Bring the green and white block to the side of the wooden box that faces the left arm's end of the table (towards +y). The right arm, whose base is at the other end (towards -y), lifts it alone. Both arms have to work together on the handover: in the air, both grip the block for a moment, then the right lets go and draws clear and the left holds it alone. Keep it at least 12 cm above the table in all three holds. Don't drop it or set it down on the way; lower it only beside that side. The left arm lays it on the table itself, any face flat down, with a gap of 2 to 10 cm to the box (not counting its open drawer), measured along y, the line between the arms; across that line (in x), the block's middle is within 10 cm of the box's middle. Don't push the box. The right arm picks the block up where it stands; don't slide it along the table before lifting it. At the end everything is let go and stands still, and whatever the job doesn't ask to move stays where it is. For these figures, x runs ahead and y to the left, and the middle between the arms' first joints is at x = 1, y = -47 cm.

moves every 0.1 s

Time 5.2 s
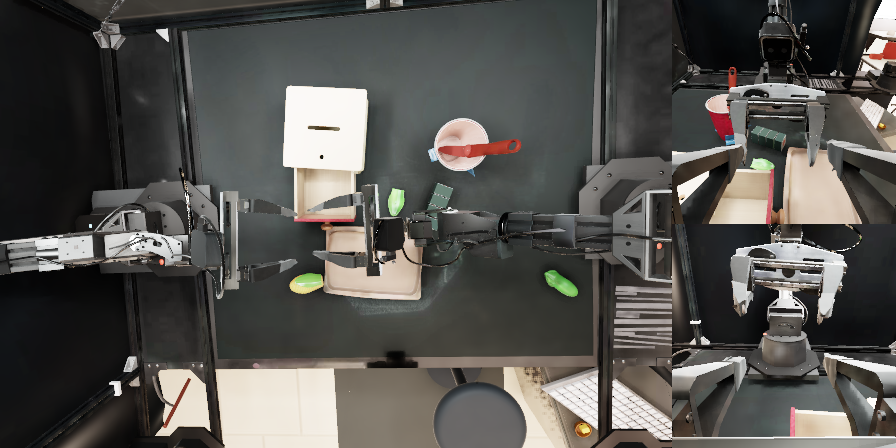C599 R470677226400499494506500400067 L467667225597525501498506600067

R503501500502500498500
R506502502503500495500
R513502503507500491500
R519498504510500488500
R524498504512499485500
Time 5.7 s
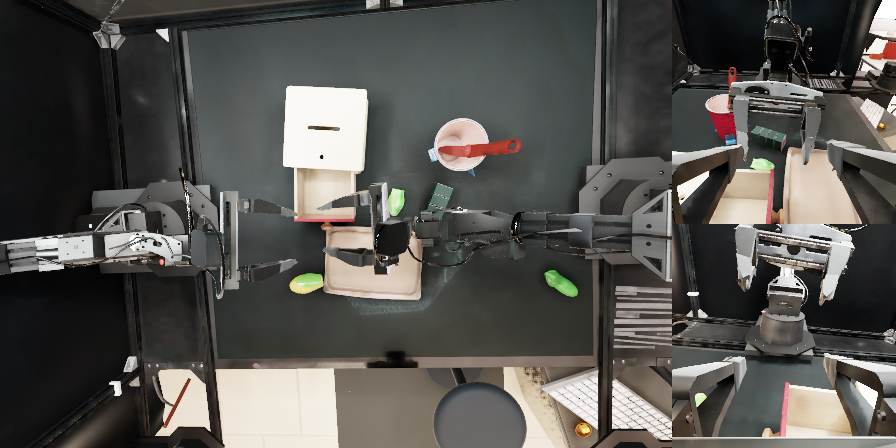C599 R475681227401514494508509401067 L467667225597525501498506600067

R526500503513498484500
R527502504513498483500
R527505503513497483500
R528507503512496483500
R528508504511496482500
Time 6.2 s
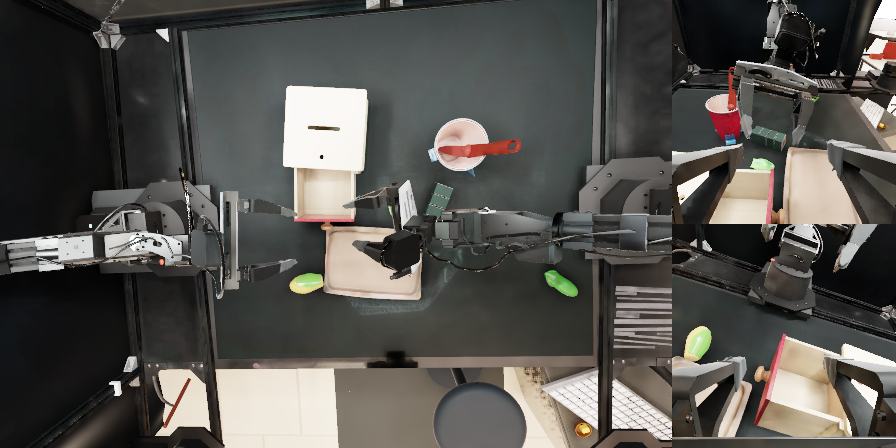C599 R485685228408538495517526405067 L467667225597525501498506600067

R529509504511495482500
R529510504511494482500
R528509505511493483500
R528510505510492482500
R528511506507492482500
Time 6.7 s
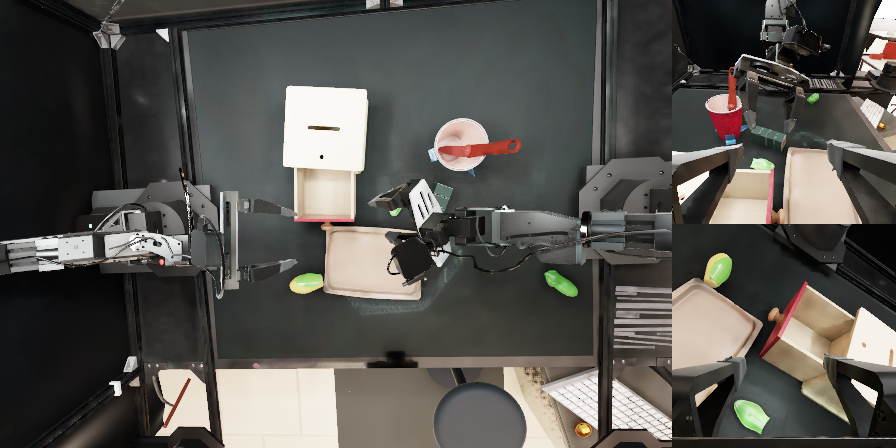C599 R498692230423564496536538415067 L467667225597525501498506600067

R528511506507492482500
R526509506506491483500
R525508506507490483500
R523506507506490484500
R523507507506490484500
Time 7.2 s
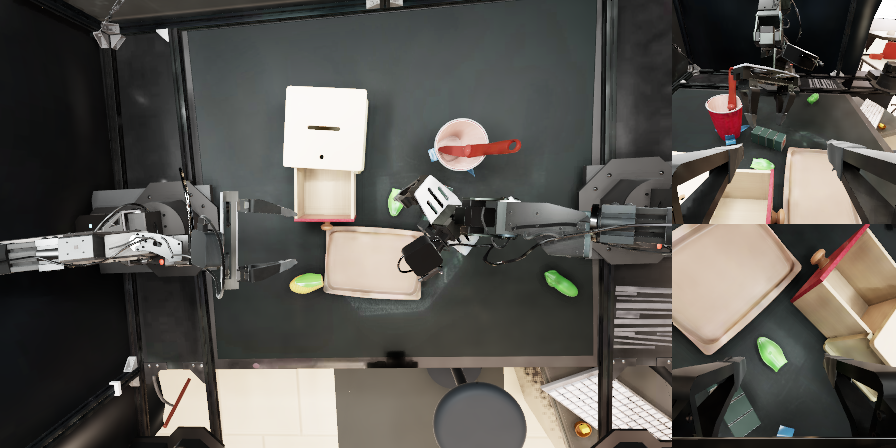C599 R513700233448585495562533429067 L467667225597525501498506600067

R522507507506489484500
R522508507505488484500
R520510507505488483500
R519511507504488483500
R511507504503492489500
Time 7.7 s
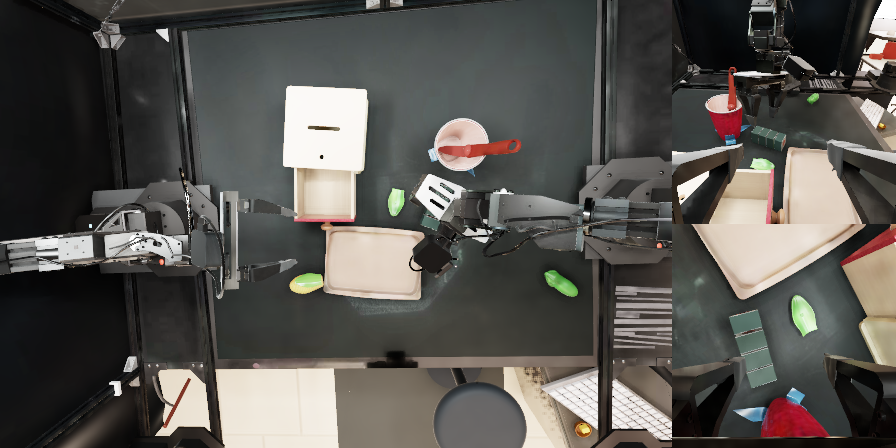C599 R524705237472596495581521445067 L467667225597525501498506600067

R509507504502493489500
R508507503503492489500
R508508503503492489500
R506505503502493491500
R504504503501494492500
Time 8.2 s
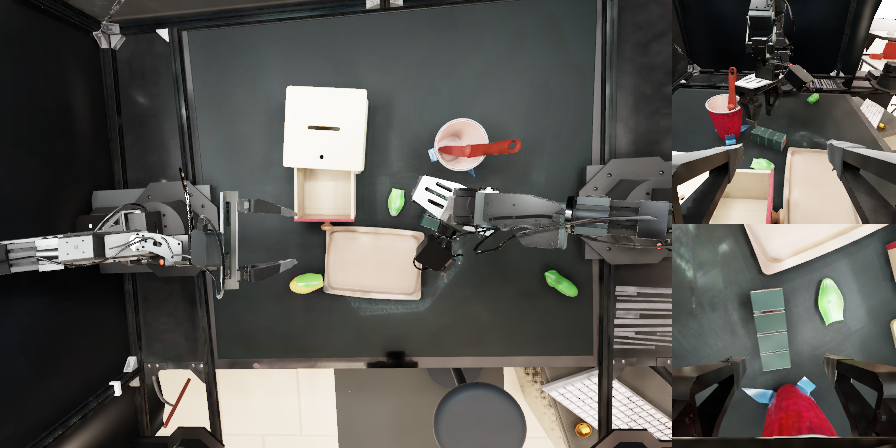C599 R529709238488599497589510456067 L467667225597525501498506600067

R503504502501494493500
R503504501501495493500
R501503502501497495500
R501502501501496495500
R501502501501496495500
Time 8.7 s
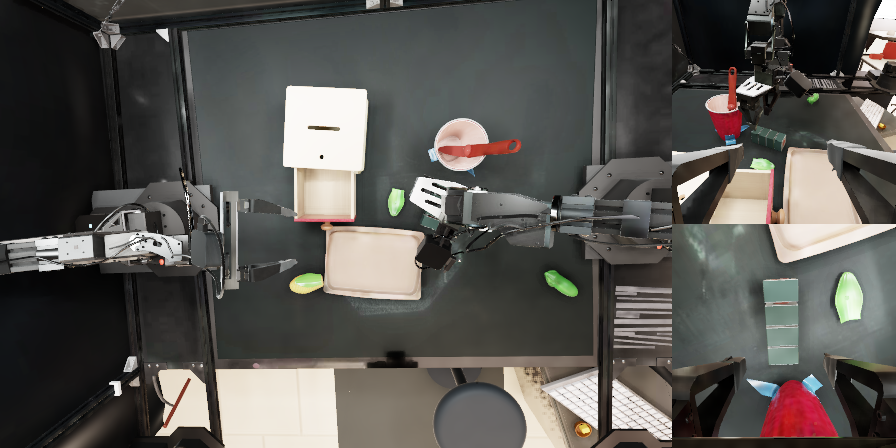C599 R531711239497600499593503462067 L467667225597525501498506600067

R500501501501497497500
R498500500
R497499499
R497499498
R497498498
R497498498
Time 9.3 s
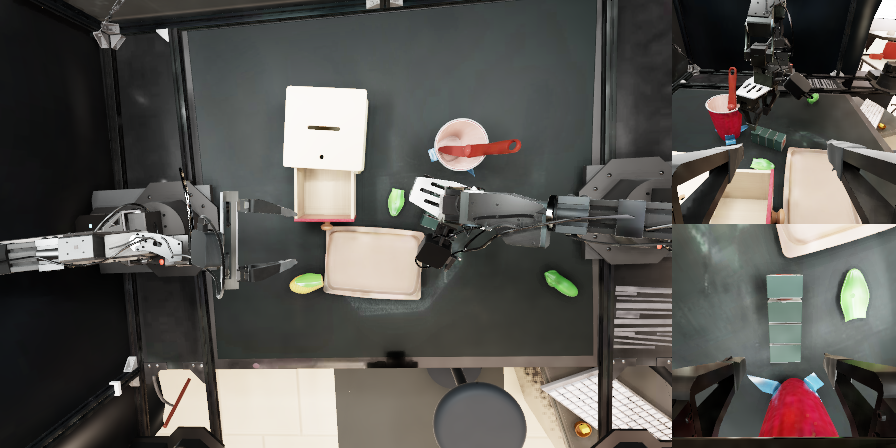C599 R532711240500600500593500464067 L467667225597525501498506600067

R497499498
R498499499
R499499498
hold
hold
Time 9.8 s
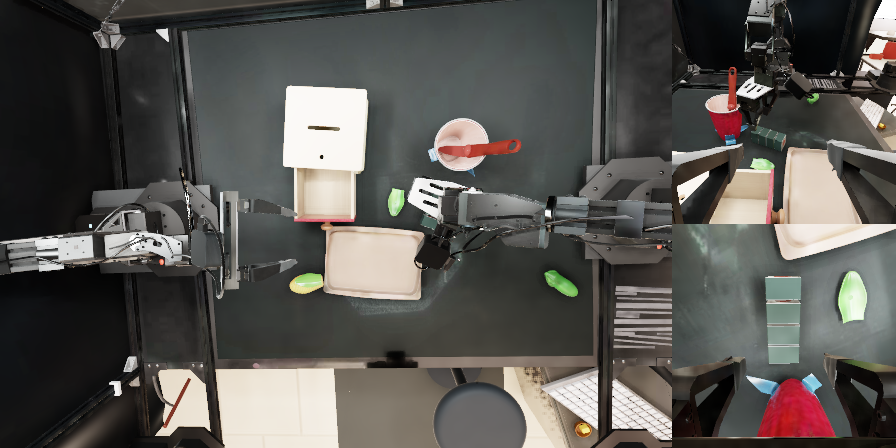C599 R531711239499600500594501465067 L467667225597525501498506600067

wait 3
R500502500
R500505500
R499511500
R501516500
R502519499
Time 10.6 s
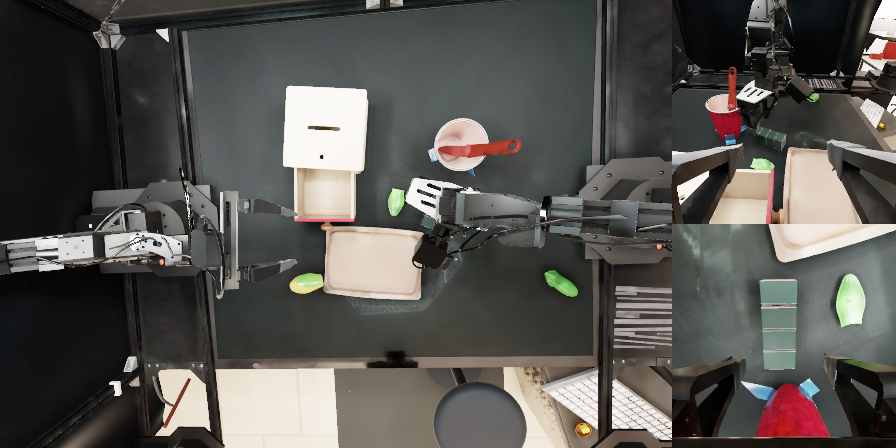C599 R530714239498600500594502465067 L467667225597525501498506600067

R504520499
R504520499
R504518499
R504513500
R505511500
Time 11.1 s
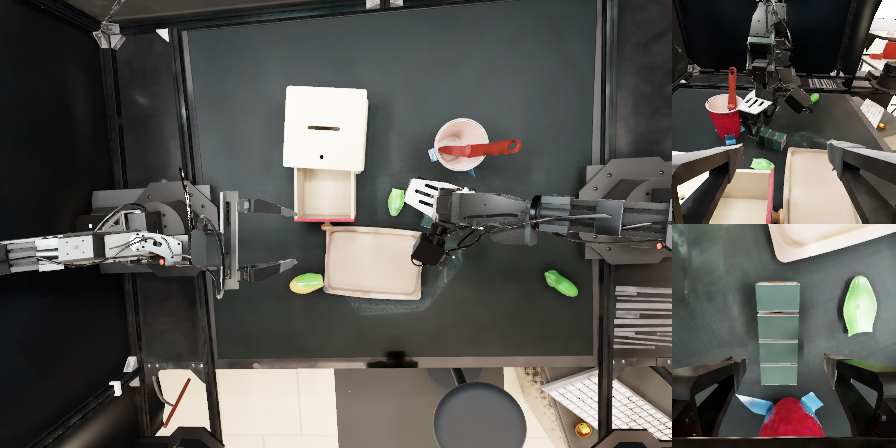C599 R530720239498600500594502465067 L467667225597525501498506600067

R505511500
R505511500
R504511500
R504511500
R505510500
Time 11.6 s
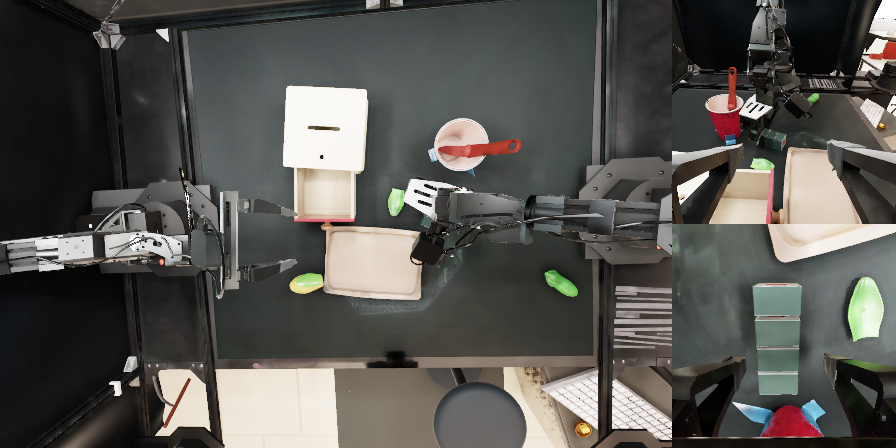C599 R529723239498600500594502465067 L467667225597525501498506600067

R504508500
R504507500
R504505500
R505505500
R506504501
R505503500
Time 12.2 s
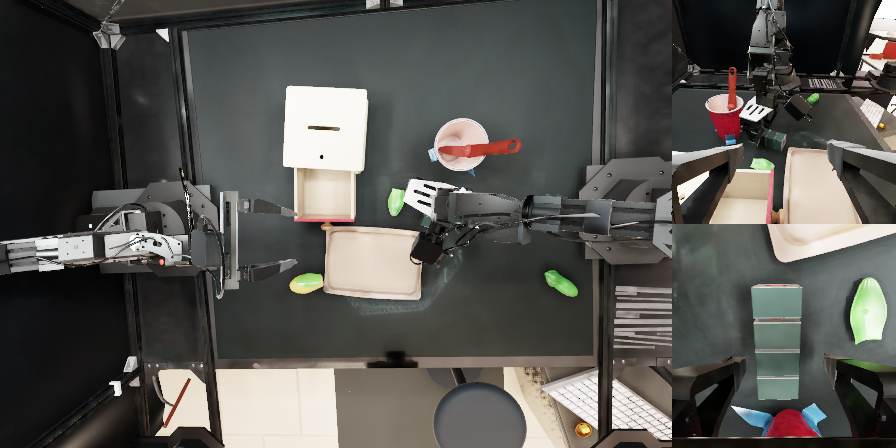C599 R530724239498600500594501465067 L467667225597525501498506600067

R505503500499500498460
R503502500499500499460
R502502501500500499460
R502502501500501499466
R501501502500500500466
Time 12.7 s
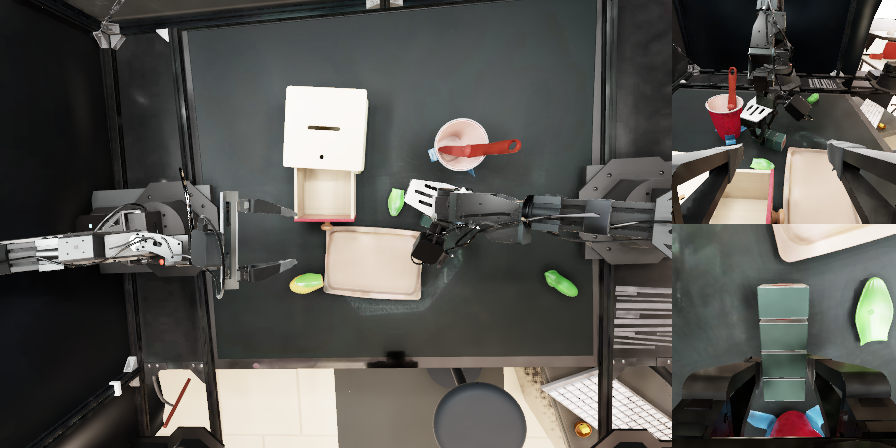C599 R530724238499600499594501465036 L467667225597525501498506600067

R502501501500500500466
R502501502
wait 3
R500496500
R500492500 L501499500
R499484500499502503490 L502498501
R495475499499504506490 L503498502500501499500
R489469499499508513490 L504498503
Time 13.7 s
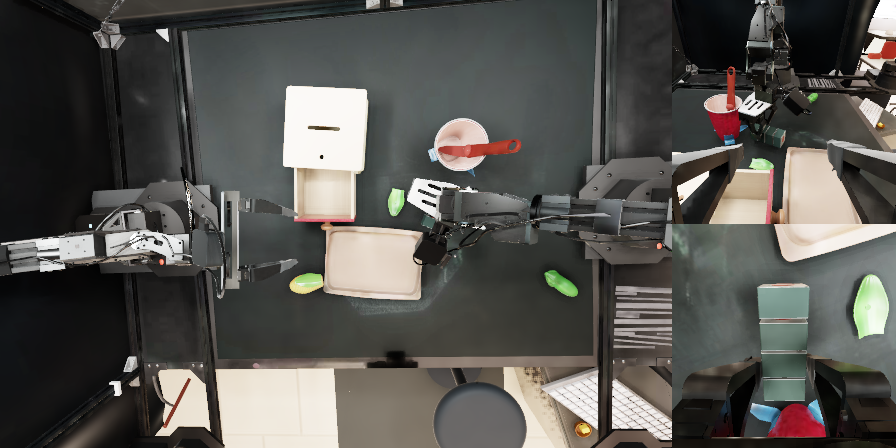C599 R531722238498600498593501464036 L467667225597525500498506600067

R487468498498511517490 L505496503500501498500
R485469497497513520490 L506495503500501497500
R483470498497513521490 L507493503499501496500
R482471497497513521490 L508491504499501495500
R481471497496513522490 L508492504499501495500
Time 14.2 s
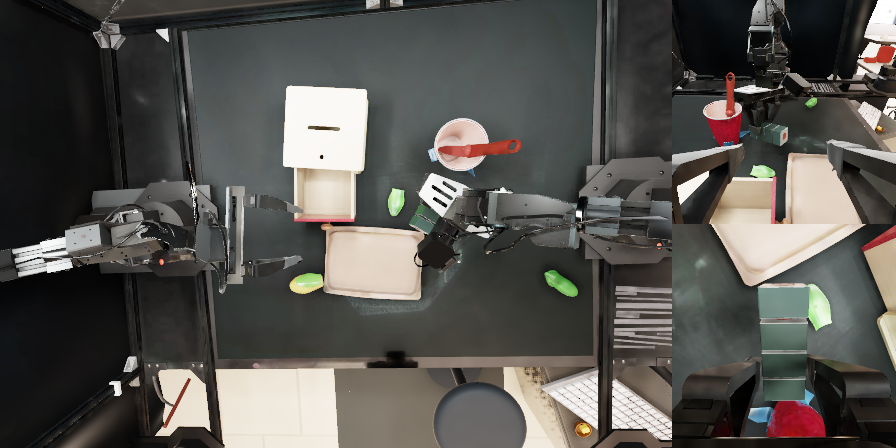C599 R526711237473596497582521447036 L469667226597522498501505600067

R480472497495513522490 L508490504499501494500
R479473496495513522490 L508491504499501494500
R478472495495512522490 L508492504499501494500
R477472494495511522490 L508491504500501493500
R477472493494510522490 L508492504500500493500
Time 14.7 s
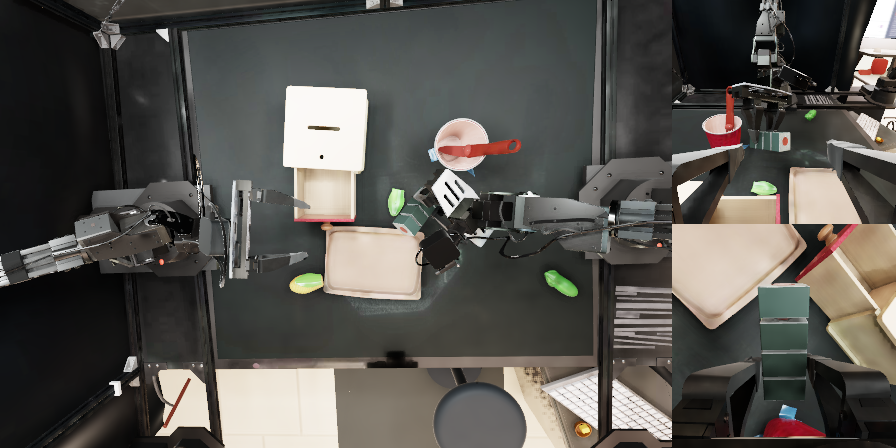C599 R518702237443582498558539428036 L472665228599514497503505600067

R476472493493510522490 L508493504500500492500
R476471494492509522490 L508494504499499492500
R477472494492508522490 L508496505499499493500
R477471494491508522490 L507497504499499493500
R477471495490507523490 L507497504500498493500
